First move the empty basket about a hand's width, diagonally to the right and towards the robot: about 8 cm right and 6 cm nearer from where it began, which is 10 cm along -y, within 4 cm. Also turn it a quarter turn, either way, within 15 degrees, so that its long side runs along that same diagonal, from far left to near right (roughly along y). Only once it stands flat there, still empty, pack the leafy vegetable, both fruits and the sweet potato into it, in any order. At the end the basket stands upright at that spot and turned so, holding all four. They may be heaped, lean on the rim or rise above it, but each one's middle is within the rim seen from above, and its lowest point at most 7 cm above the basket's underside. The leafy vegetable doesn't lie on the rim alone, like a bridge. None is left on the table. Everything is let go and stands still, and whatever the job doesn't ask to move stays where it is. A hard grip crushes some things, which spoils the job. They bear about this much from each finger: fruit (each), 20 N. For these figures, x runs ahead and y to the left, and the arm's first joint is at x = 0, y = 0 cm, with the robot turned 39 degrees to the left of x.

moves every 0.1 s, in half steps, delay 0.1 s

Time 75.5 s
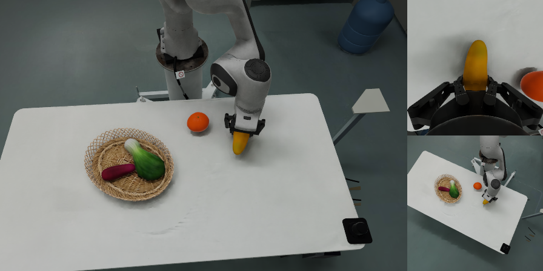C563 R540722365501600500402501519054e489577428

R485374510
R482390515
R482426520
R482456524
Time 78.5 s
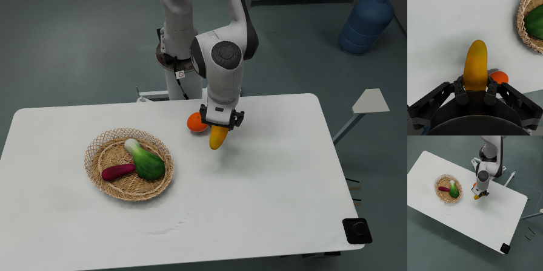C563 R516703360502600502403501524054e483567445

R328474482495514504500
R331476486497514505500
R333478485498516503500
R334480483498516503500
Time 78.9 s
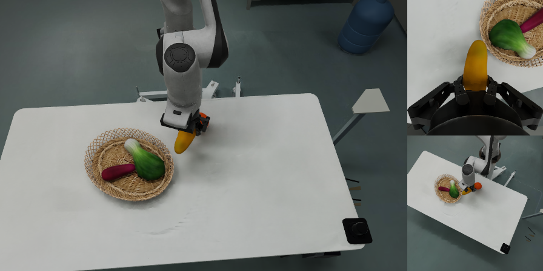C563 R490701356501600500405501531054e479566447

R337480478499516502500
R338484474501514503500
R339488468502514501500
R344498463502512501500
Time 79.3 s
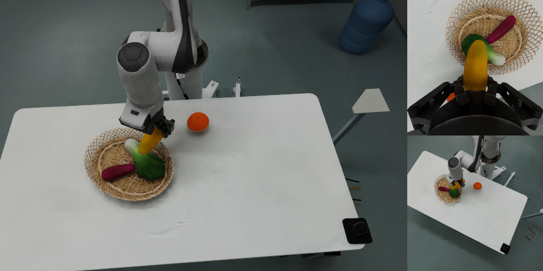C563 R464699353500600499408501540054e474567448

R347506461502512501500
R362518463502508501500
R377528464502506501500
R400548470
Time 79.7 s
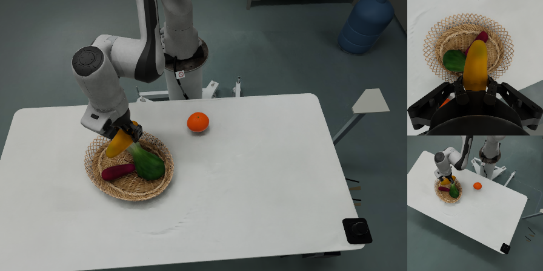C563 R442699350501600499411502546054e466570444

R415564472503504502500
R436582475e456550436
R452594475e460554433
R468592475
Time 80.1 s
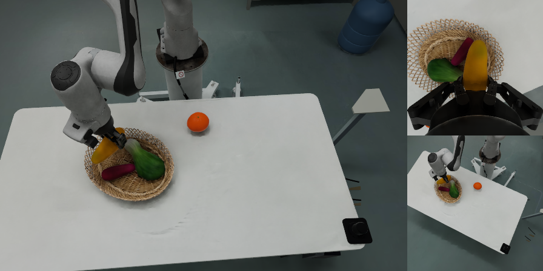C563 R430708348503600501413502549054e458575437

R482584476496498507500
R489562475496496507500
R491544476496498507500
R491522479498498508500
